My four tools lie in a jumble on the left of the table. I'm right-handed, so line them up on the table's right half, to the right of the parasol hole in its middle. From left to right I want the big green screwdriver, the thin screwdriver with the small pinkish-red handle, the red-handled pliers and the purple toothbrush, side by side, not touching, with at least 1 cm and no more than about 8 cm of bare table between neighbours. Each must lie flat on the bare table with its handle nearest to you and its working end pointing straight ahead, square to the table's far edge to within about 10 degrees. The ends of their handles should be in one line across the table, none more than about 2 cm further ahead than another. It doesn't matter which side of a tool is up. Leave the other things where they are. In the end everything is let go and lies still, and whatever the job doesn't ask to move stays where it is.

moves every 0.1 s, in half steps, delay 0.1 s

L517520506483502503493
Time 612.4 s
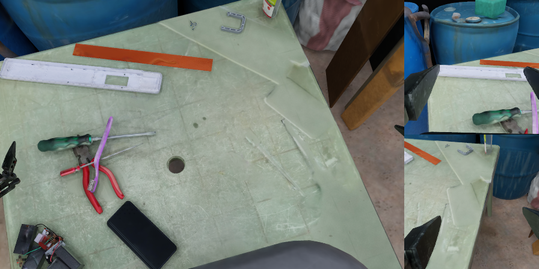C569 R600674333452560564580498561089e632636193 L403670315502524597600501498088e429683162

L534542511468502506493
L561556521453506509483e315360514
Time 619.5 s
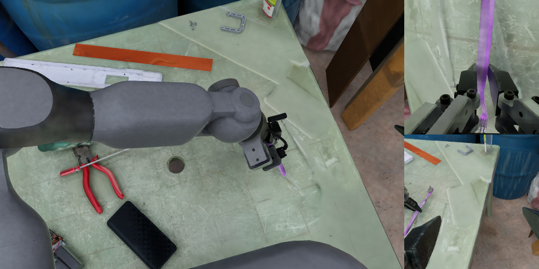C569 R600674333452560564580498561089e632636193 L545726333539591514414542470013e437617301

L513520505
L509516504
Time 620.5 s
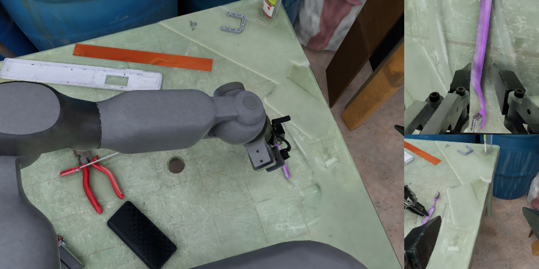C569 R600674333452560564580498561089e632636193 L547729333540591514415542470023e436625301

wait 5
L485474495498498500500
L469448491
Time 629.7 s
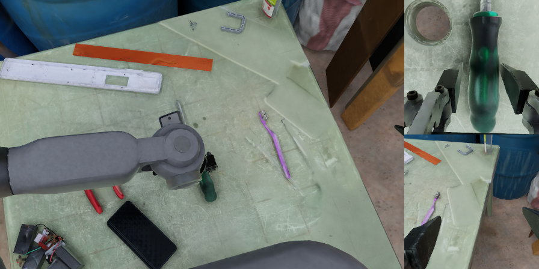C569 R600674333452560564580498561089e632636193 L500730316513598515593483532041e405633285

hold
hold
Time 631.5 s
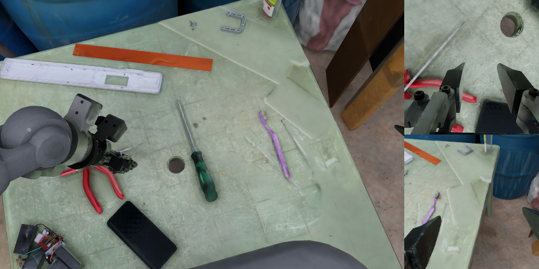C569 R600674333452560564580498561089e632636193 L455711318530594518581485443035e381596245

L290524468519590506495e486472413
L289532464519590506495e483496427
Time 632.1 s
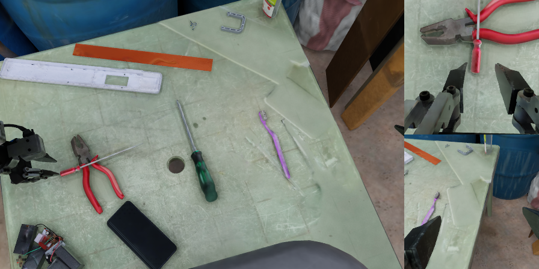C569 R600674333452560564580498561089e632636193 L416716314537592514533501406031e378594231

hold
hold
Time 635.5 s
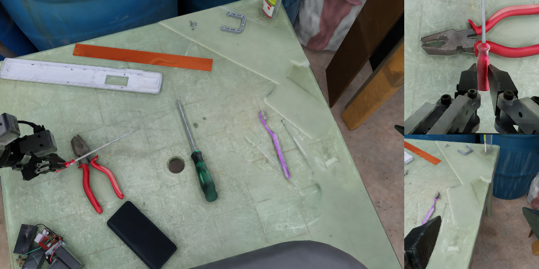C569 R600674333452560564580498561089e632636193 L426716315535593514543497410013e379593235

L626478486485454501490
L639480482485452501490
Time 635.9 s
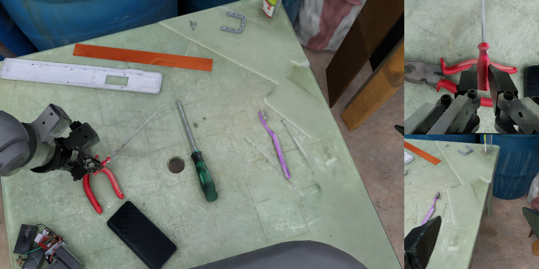C569 R600674333452560564580498561089e632636193 L451713314528595517574490434013e382592243

L642492477488450499490e571448611
L636498478489444504490e588454623
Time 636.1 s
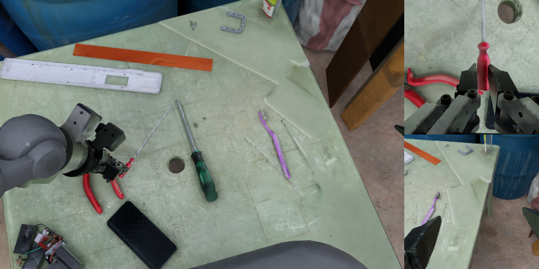C569 R600674333452560564580498561089e632636193 L464712312526595518585486449013e387589253

L641502481489442504490e597478629
L644514475489444502490e599512631
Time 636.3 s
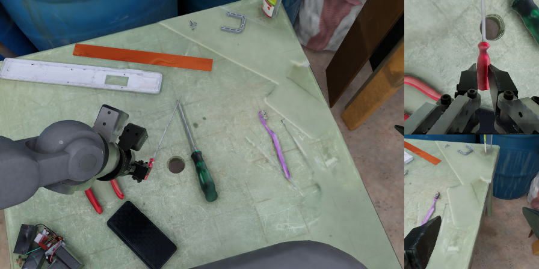C569 R600674333452560564580498561089e632636193 L477712311521596520595486471013e397586265

L639520478492448498490
L635524481495448497490
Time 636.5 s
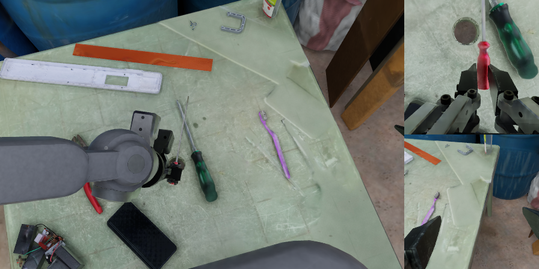C569 R600674333452560564580498561089e632636193 L491714309517596520598485491013e406590278

L634526487495448497490e554690601
L619540486493458492490e557676578
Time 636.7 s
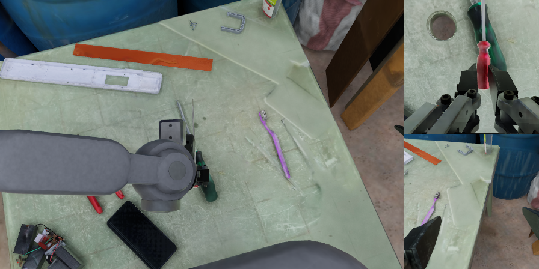C569 R600674333452560564580498561089e632636193 L502716308511597523599487510013e413604288

L599548494495468493490
L554550505498480498490
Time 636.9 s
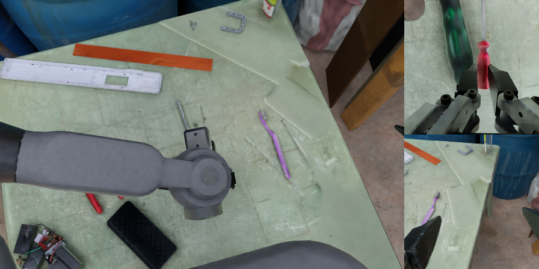C569 R600674333452560564580498561089e632636193 L513721307511597523596484521013e419617294

L531546509498490500490e524580511
L510538510500494500490e500580498
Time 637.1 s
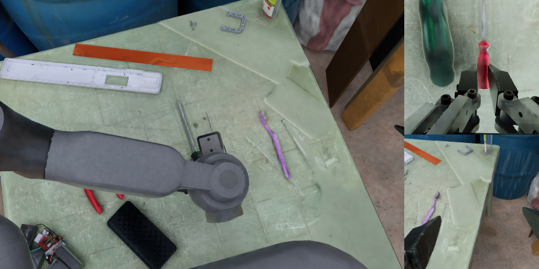C569 R600674333452560564580498561089e632636193 L516725308510597523596484524013e422624296

L512532502
L505522505
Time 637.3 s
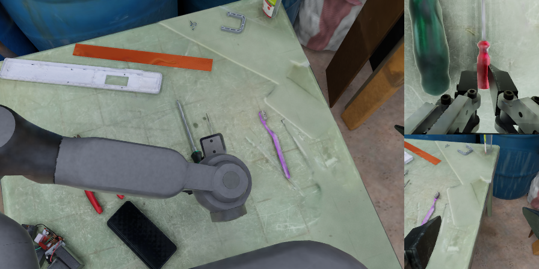C569 R600674333452560564580498561089e632636193 L517729308511597523595483526013e423630296

L503518507e499532496
L499510504e497528495
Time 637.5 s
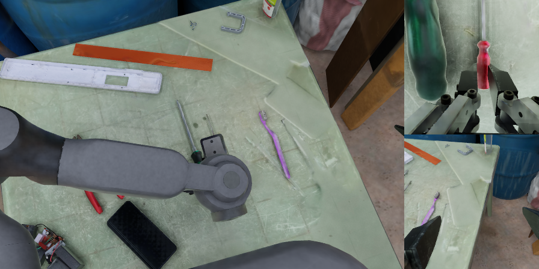C569 R600674333452560564580498561089e632636193 L518730309511597523595484526013e423633295

L500504500
L500500502500498500514
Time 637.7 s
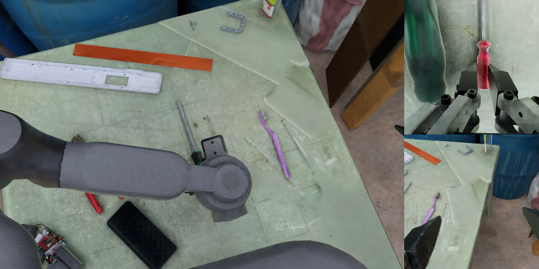C569 R600674333452560564580498561089e632636193 L518731309511597523595483526013e422634295

L500500502500498500511
L500500502500500500509
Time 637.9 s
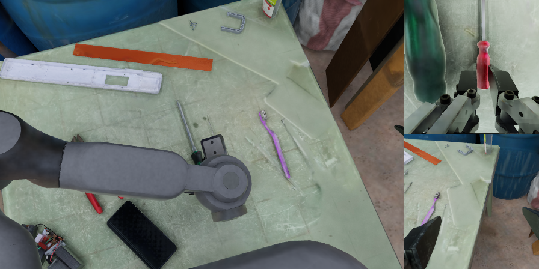C569 R600674333452560564580498561089e632636193 L518731309511597523595483526020e422634295

hold
hold
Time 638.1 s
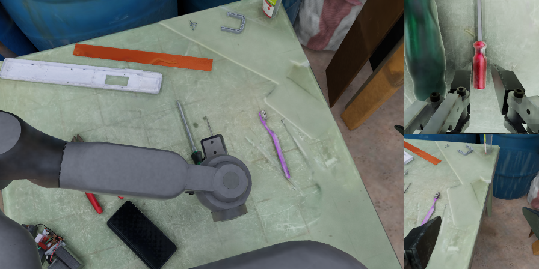C569 R600674333452560564580498561089e632636193 L518731309511597523595483526022e422634295

hold
hold
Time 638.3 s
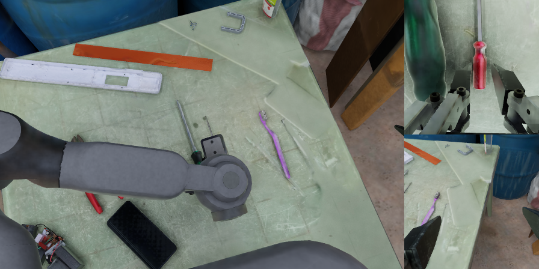C569 R600674333452560564580498561089e632636193 L518731309511597523595483526022e422634295

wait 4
L493470494
L488438487
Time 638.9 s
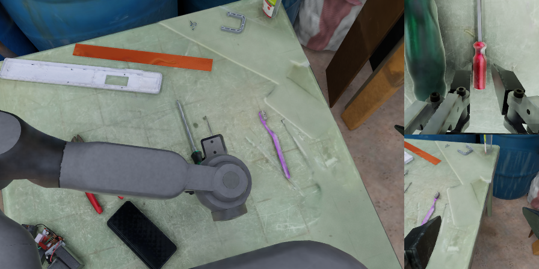C569 R600674333452560564580498561089e632636193 L516728308510597522595484527022e421632295

L455418489500496500505
L422416492500492502505
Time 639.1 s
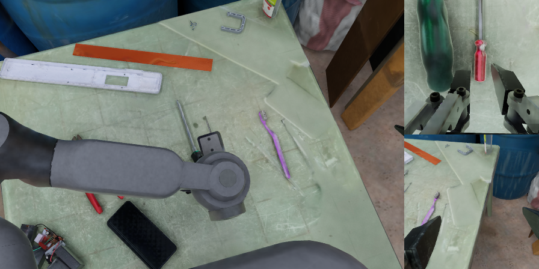C569 R600674333452560564580498561089e632636193 L513722307510597522595484528023e417629293

L391438504499490504511
L382456508499490504509e400474424
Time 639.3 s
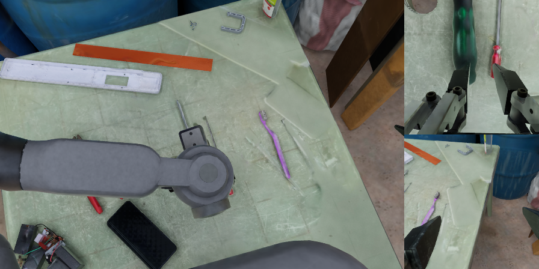C569 R600674333452560564580498561089e632636193 L503715308508597522594485531028e408625287

L369476509499488506513e400484411
L371484510499488504509
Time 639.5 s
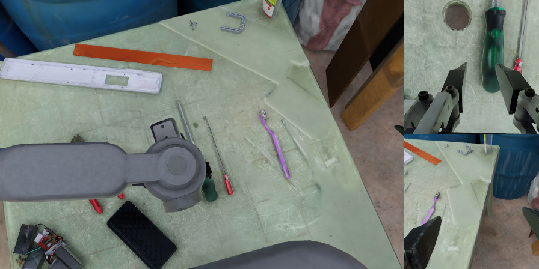C569 R600674333452560564580498561089e632636193 L489712309505597522593487536035e398623279

L369496509499486504513
L369504509499486506509
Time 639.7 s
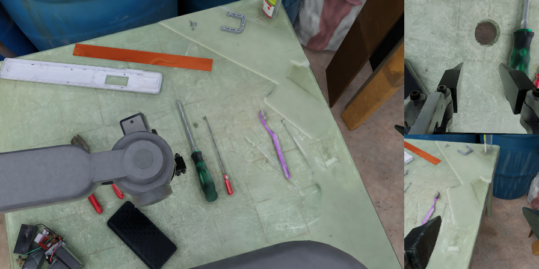C569 R600674333452560564580498561089e632636193 L476711311502598522591489540042e389621269

L369512509499486506513
L368516513499486506510
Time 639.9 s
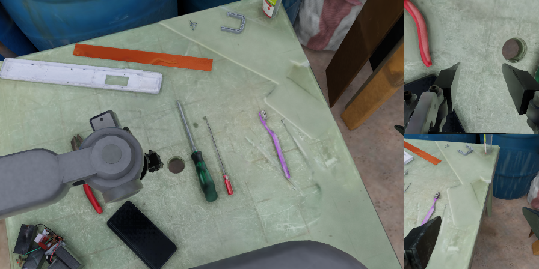C569 R600674333452560564580498561089e632636193 L463712312500598522589491544049e383620259

L371520512497486505513
L375522512499486504509
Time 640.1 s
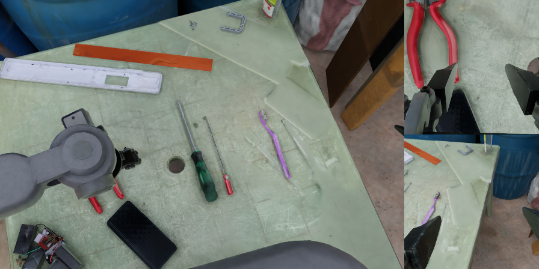C569 R600674333452560564580498561089e632636193 L449714313497598521588493548056e378620249

L399520511499488504509
L423518506499490504505
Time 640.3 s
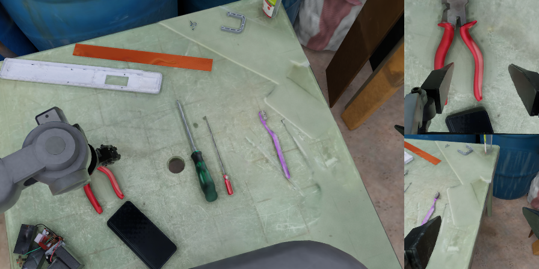C569 R600674333452560564580498561089e632636193 L438716314494598520585494552062e376620243

L462508504
L486504499
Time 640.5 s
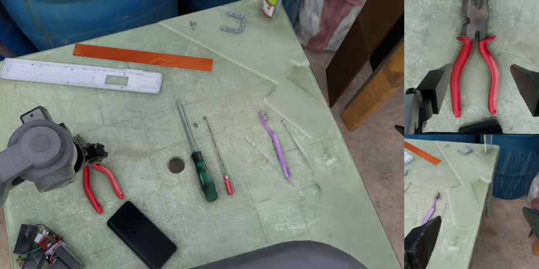C569 R600674333452560564580498561089e632636193 L433717315493598521584495554064e375620240

hold
hold
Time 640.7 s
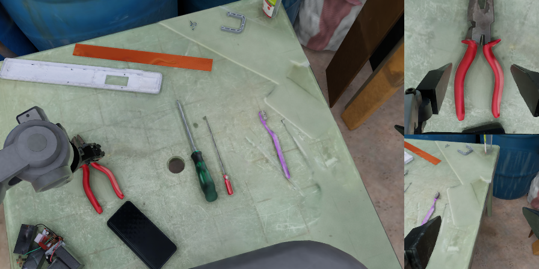C569 R600674333452560564580498561089e632636193 L433717315493598521584495554064e375621240

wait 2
L502526502
L500550508
L497556505
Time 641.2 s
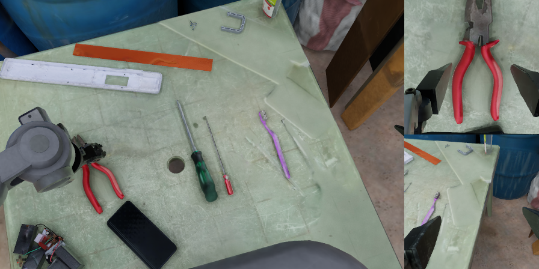C569 R600674333452560564580498561089e632636193 L434722316493598521585494553064e375622241

L494546507
L494534507
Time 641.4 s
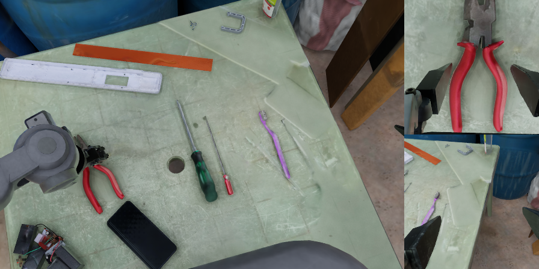C569 R600674333452560564580498561089e632636193 L433726317493598521585495553064e376623243

L495530505
L497522503
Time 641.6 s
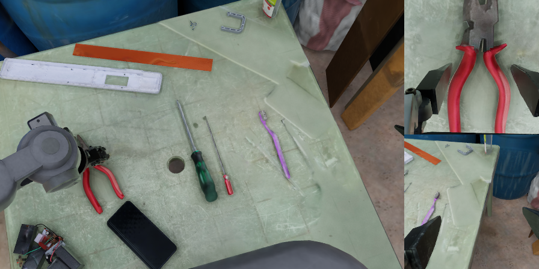C569 R600674333452560564580498561089e632636193 L433729317493598521585495553064e376624244

L498520502
L498510502500500500460
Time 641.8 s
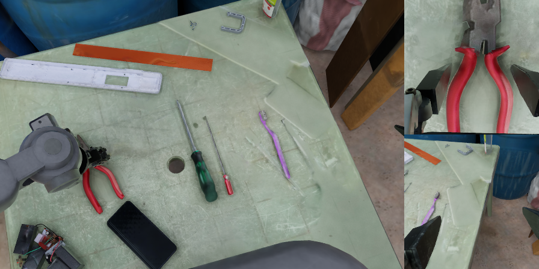C569 R600674333452560564580498561089e632636193 L433731317493598521585495553064e376625244

L498504500500500500460
L500500502500500500460
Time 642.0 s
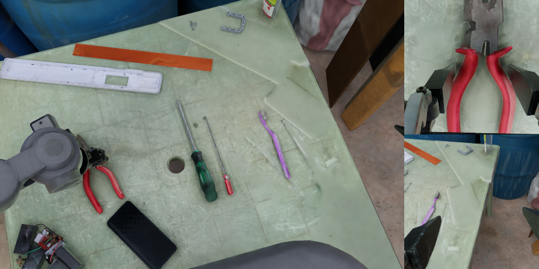C569 R600674333452560564580498561089e632636193 L433731317493598520585495553054e376625244

L500500502500500500460
L500500502500500500460
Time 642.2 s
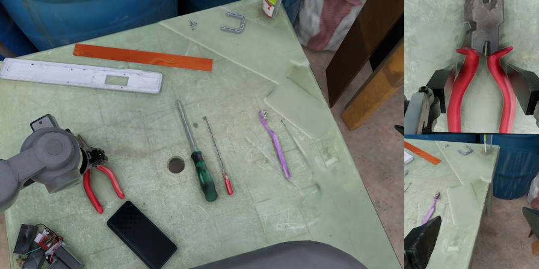C569 R600674333452560564580498561089e632636193 L433731317493598520585495553055e376625244

L500500502500500500460
L500492500
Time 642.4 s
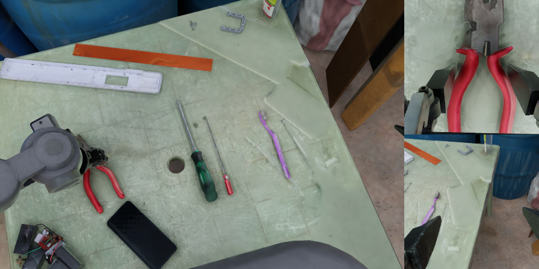C569 R600674333452560564580498561089e632636193 L433731317493598520585495553055e376625244

L500484500
L500466502
L501452504
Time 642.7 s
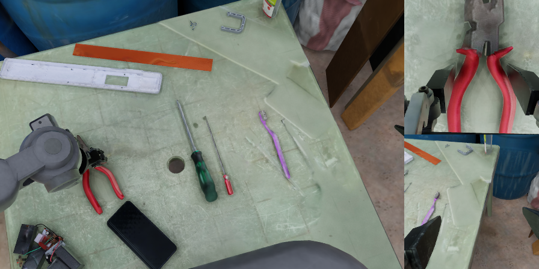C569 R600674333452560564580498561089e632636193 L433729317493598519584495553055e376624244

L501444506
L503446505
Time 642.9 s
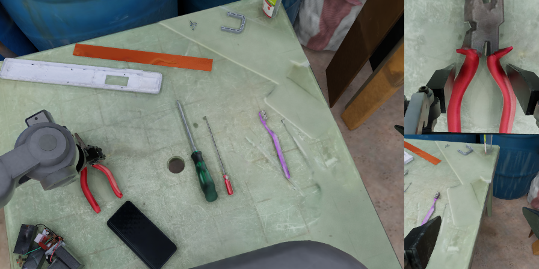C569 R600674333452560564580498561089e632636193 L432724317493598519584495553055e376623243

L503456507
L501466506
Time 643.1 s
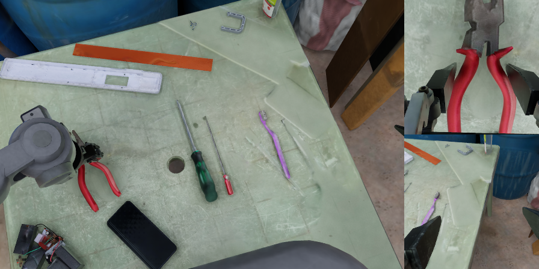C569 R600674333452560564580498561089e632636193 L433720317493598520584495553055e376621242

L500482502
L502490502
